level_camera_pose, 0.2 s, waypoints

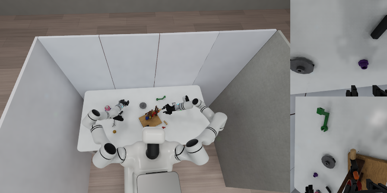R 174 1209 524, -64 75 15, 38 49 -79, 24. L -169 1269 642, 22 69 69, -96 4 27, 37. Camera 1356, 1 88 48, 100 -1 0
R543802381436575515538549421024 L458817410522569569404504527037

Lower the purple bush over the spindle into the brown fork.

L456818411520570569403502526037
